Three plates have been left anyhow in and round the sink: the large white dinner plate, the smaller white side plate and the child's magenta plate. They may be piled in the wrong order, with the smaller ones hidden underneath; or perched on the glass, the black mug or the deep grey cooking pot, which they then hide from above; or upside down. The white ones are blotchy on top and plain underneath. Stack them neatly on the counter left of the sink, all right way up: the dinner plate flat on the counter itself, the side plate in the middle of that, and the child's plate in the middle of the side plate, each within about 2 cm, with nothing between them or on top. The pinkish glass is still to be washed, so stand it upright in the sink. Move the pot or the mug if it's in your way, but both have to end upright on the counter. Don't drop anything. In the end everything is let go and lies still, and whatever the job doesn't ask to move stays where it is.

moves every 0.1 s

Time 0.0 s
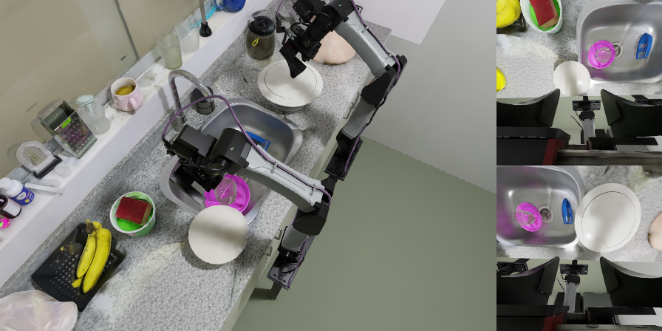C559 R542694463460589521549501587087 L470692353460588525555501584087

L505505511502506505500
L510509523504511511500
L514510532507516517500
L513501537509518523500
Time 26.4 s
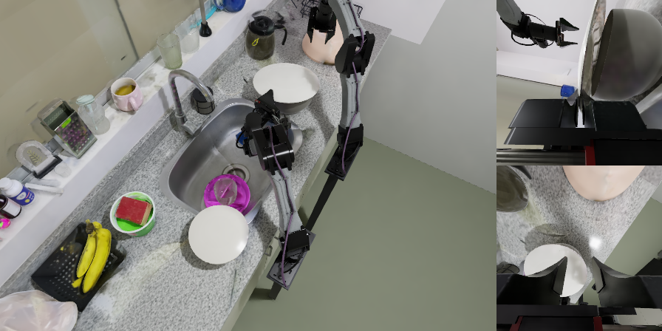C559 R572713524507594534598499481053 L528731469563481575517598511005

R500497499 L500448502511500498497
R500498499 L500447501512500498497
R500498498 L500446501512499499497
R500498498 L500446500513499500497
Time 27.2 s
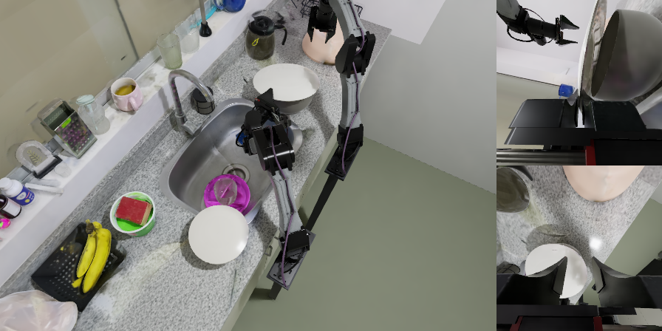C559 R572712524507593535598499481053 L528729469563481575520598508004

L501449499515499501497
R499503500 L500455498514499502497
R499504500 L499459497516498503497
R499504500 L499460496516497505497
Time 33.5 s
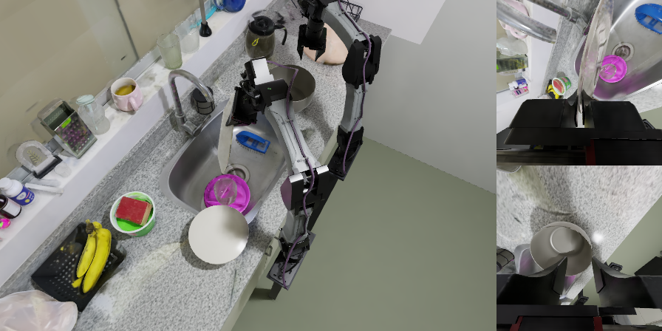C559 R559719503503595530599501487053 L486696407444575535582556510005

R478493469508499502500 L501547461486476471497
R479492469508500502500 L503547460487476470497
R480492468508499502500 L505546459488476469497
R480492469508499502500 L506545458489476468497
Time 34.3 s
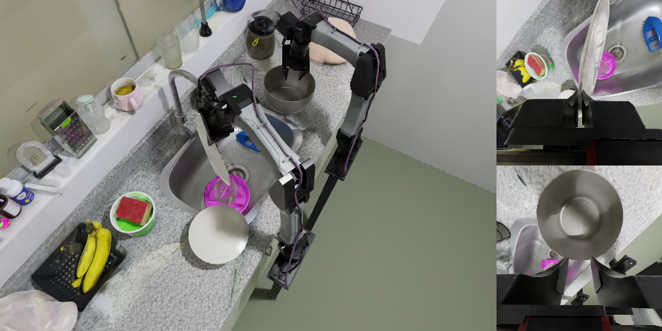C559 R542722480498595532600503498046 L470701394454586523580529552004

R481498470507497501495 L518541463497478463497
R481499471507496501500 L520540464499478462497
R481501472506496501500 L523540465501478462497
R482503472506496501500 L525539467503478461497
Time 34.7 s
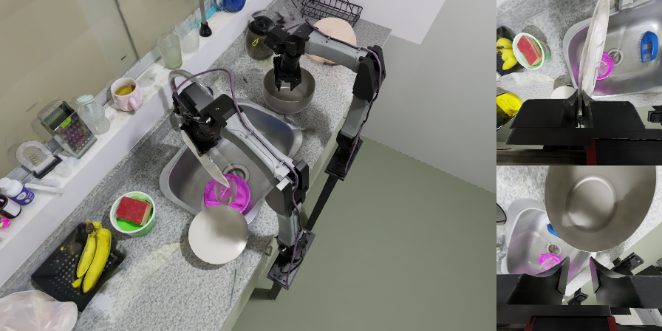C559 R534726469496595532600502506043 L462703385458588522569515570004

R482504473506496501495 L528539469505479460497
R481505473505495502495 L530538471507479460497
R481507473505495502495 L532536472510479460497
R481509474504496501500 L533533475513480461497
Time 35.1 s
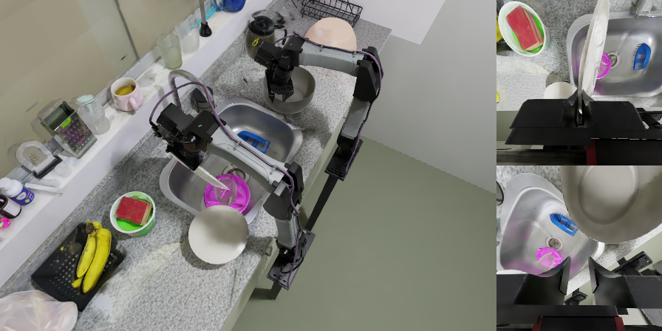C559 R526729457493595532599503515037 L456707374465591522554500584004

R480512474504496501500 L533527478517480463497
R480514475503496500500 L533521481520480466497
R480519475503496499500 L533514484523480468497
R480520475503496499500 L534511486526480469497
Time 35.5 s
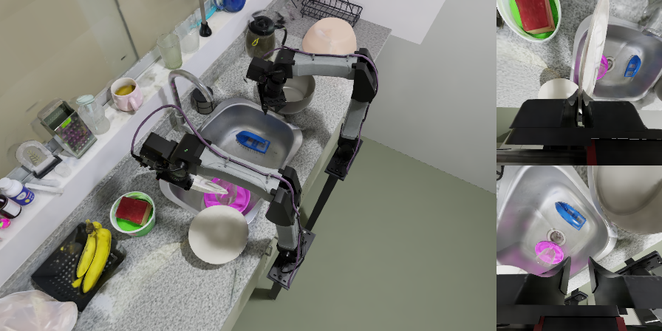C559 R519734447490595531598503522037 L450710362468591526534485593004

R480520475503496500500 L533510488528481470497
R480520475502496500500 L533510491530482471497
R479520475502496500500 L533510493532482473497
R479521475502496500500 L532508495535483475497
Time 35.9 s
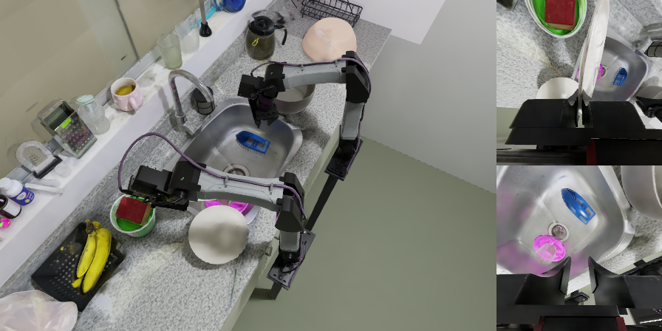C559 R512741437489595529596502528037 L447711349464587533513470595004

R479521474502496500500 L531506496537483477497
R478520473501496501500 L528504498539484480497
R477519473501496501500 L526503499541485483497
R476517473501496502500 L525502501542486485497
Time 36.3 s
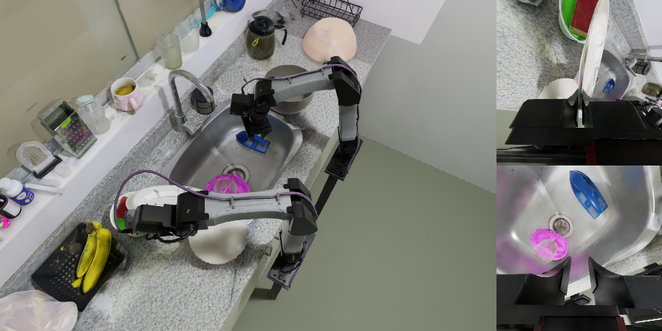C559 R507750427490596527594500534037 L445713335454581537494455589004

R473515472500496503500 L523501500543487488497
R470513471500496504500 L521500500544488491497
R469512470499496504500 L521500499545488494497
R470514469498495504500 L519502497544488495497
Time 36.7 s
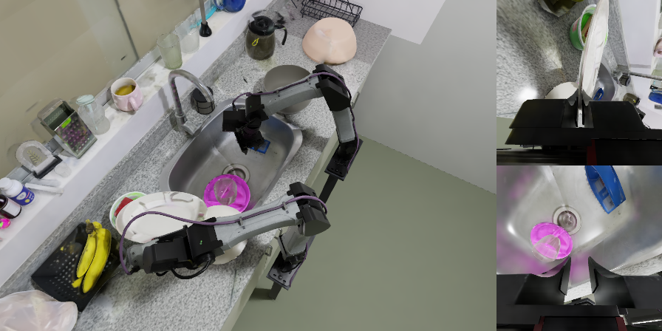C559 R500757418489596526592500539037 L444715321441570540482440578004

R472514468498495503500 L518503495543489497497
R472514468498495503500 L516503496543491499497
R473513469498496503500 L517504500542493499497
R476511472498496503500 L517502506541496499497
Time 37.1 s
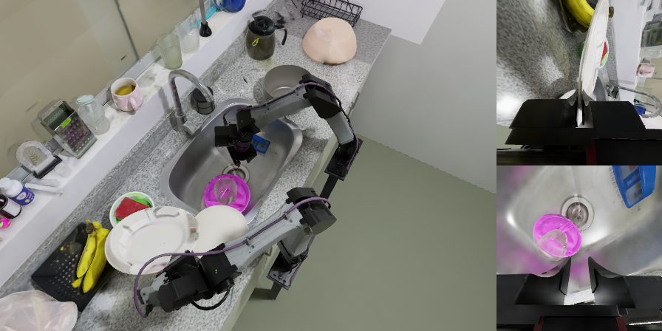C559 R493764408488597523590501544037 L444719306428560535473430566004

R480508477498497503500 L517499514539500499497
R485502485498498503500 L517494525537504499497
R487500487499499502500 L518495530537506498497
R488500488499499502500 L519497532538507497497
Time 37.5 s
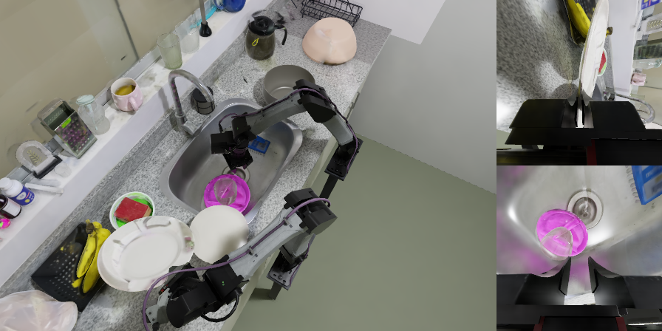C559 R489767404486597521589503546037 L444720299422554530472425560004

R488501487 L520498532538508496497
R492502488500498501500 L520499531537508496497
R492501489 L519500532536508496497
R491500490499498501500 L519502534537508495497
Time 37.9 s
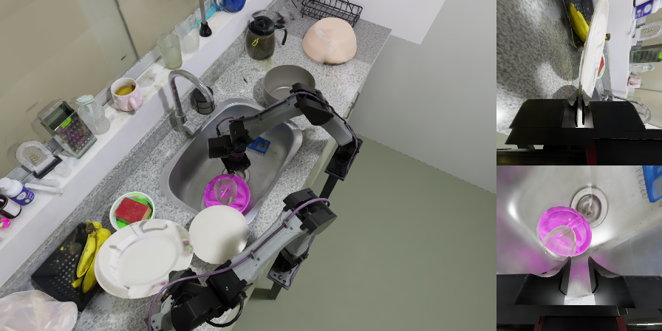C559 R488769401486597521588503547037 L444720295419551529472423557004

R490499490 L520503534537509495497
R491500490 L519503533537509495497
R494498492 L519502535536510495497
R496497493 L518502538536511494497
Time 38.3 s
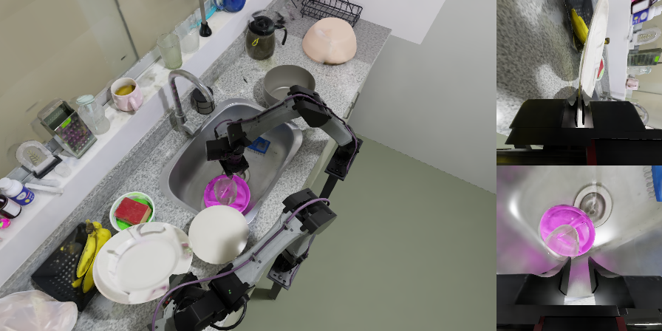C559 R486770400486597520588503547037 L444720293417549527472422556004

R496496495 L518503541536511494497
R496496496 L519503542536512493497
R496496496 L519503541536512493497
R496496496 L519503541535512493497
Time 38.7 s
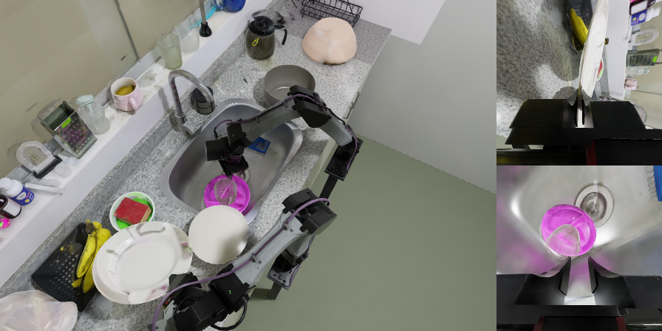C559 R485770399485597519588504547037 L444721293417548528472420553004

R498497497 L519503540534512493497
R501499499 L518501538531512494497
R502500500 L516494535526511496497
R502500501 L514487531522511500497
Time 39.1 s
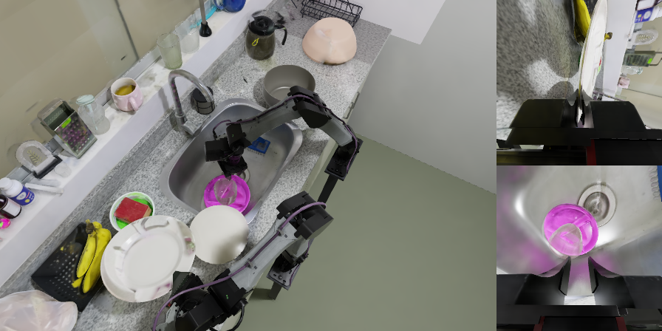C559 R484769398484597519588505548037 L446725296421550536466416542004

R502500501 L512485528518510502497
R503500501 L511486525515510503497
R502500501 L510488521512509503497
R502500501 L508488517510508503497
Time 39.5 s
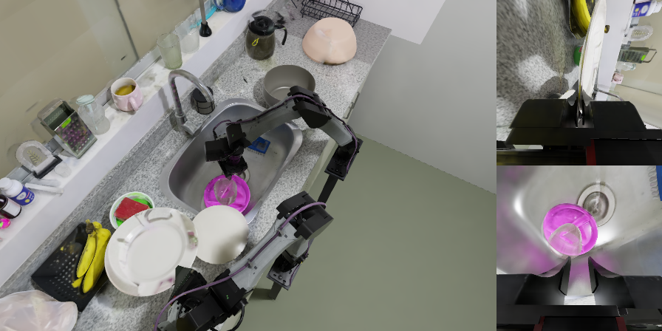C559 R485769398485597519588504548037 L447724300423547543467413535004

L506489514507507503497
L504491510505505504497
L502492507503504504497
L501494504501503503497
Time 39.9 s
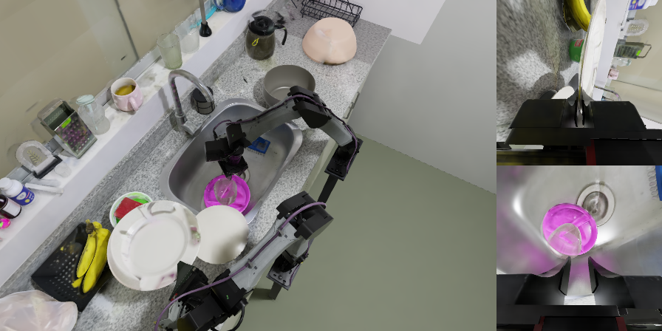C559 R485769398485597519588504548037 L449722302424543548469410531004

L500496502500502502497
L500498501
hold
hold
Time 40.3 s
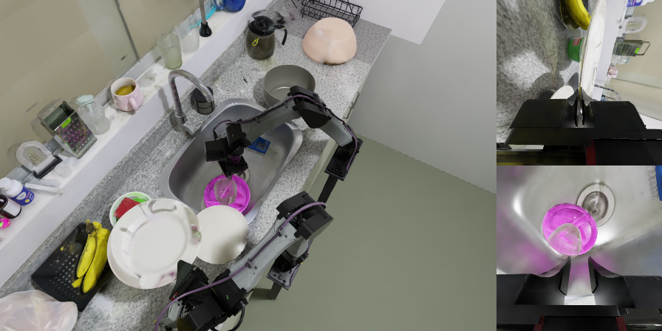C559 R485769398485597519588504548037 L449722303424542549471410531004

hold
R500509500 L502506489500492499497
R500519500 L505512479501485498497
R500527500 L508516467503479499497
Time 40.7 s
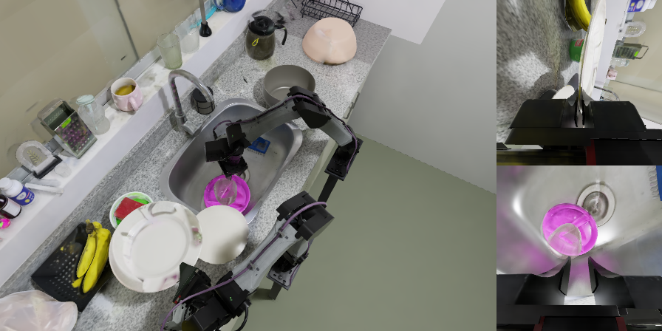C559 R485771398485597519588504548037 L451725300422542546467409526004

R500534500 L506514459502477501497
R500534499 L501511454500478505497
R498530499 L498510453498479507497
R496525499 L496515457496482506497
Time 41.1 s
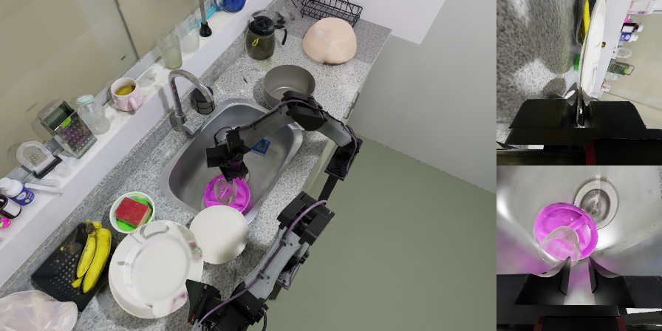C559 R486779398487597520588502548037 L455730289413539532464408514004

R496524499 L494521460495485504497
R497524499 L491530465494488501497
R499525499 L491538468493489498497
R499525500 L492541475493490497497
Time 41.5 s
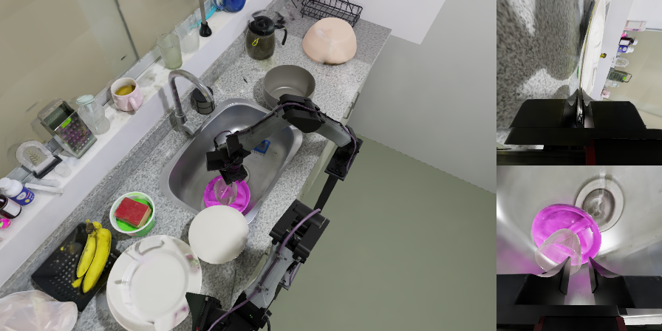C559 R485785398486597520588503548037 L454738282411538525464407511004

R499524500 L493541479493491498497
R499519500 L494530482493492499497
R500514500 L494526483493493500497
R500509500 L494522483492494500497
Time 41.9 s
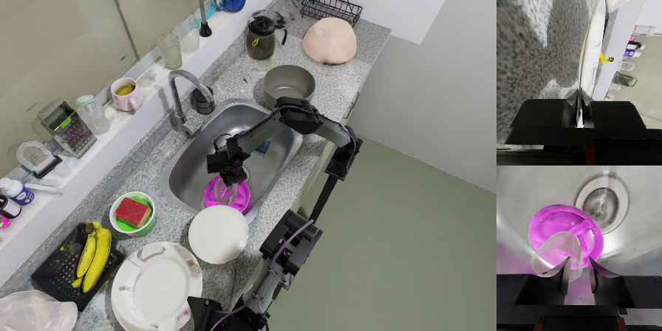C559 R484788398486597519588503548037 L454747281411540523462408511004

R501508501 L494523484493494501497
R502508501 L496520486494494500497
R502508501 L497519488494494500497
R501506501 L496516487494494500497
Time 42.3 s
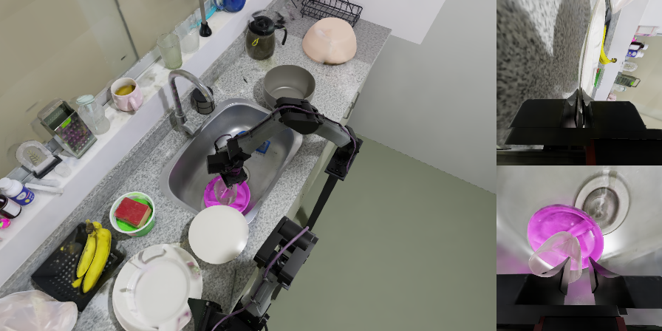C559 R485789398485597519588504548037 L454751281411539523463408512004

R500504500 L496517487494494500497
R500502500 L496516487495494499497
L497517488495494499497
L497516488495494499497
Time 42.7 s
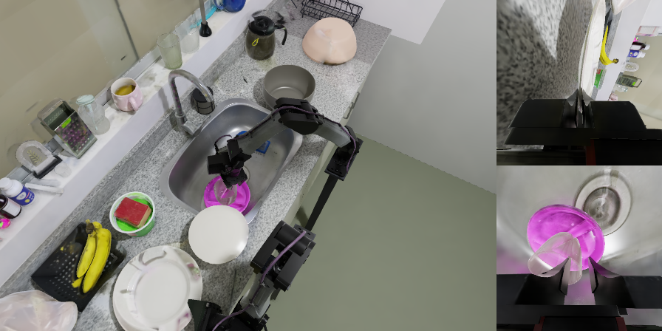C559 R484790398485597519588504548037 L453753280411539522463408513004

L497517489495494499497
L498515489495494499497
L498512489495494499497
L498509489495494499497
